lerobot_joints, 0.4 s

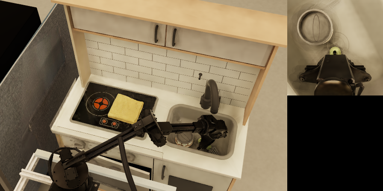R joints -49 67 -44 16 70 -119, 328 -330 -50, 11 21 -97, 88 -47 0, 23. Camera -333 -337 1066, 56 20 -80, 34 -94 0
{"j1.pos": -49.4, "j2.pos": 67.5, "j3.pos": -44.2, "j4.pos": 15.9, "j5.pos": 70.2, "j6.pos": -119.3, "grip.pos": 41}

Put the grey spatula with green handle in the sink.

{"j1.pos": -49.3, "j2.pos": 67.6, "j3.pos": -44.6, "j4.pos": 15.3, "j5.pos": 69.8, "j6.pos": -119.0, "grip.pos": 67}
